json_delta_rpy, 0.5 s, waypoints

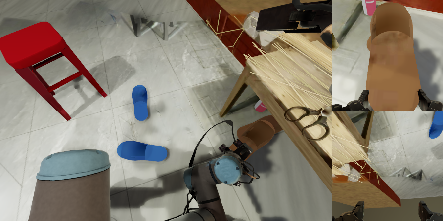R 433 -200 701, 84 0 -54, 0 100 1, 88. L 333 -299 119, 33 -44 -83, -79 -61 1, 79. Camera 159 9 857, 51 3 -86, 1 -100 -3

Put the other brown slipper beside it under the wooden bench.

{"right": {"position": {"x": 0.1, "y": -0.2, "z": 0.1}, "rotation": {"roll": 0.0, "pitch": -0.1, "yaw": 0.0}}, "left": {"position": {"x": 51.9, "y": -129.0, "z": -46.7}, "rotation": {"roll": -2.9, "pitch": -2.5, "yaw": -20.4}, "grip": 0.66}}
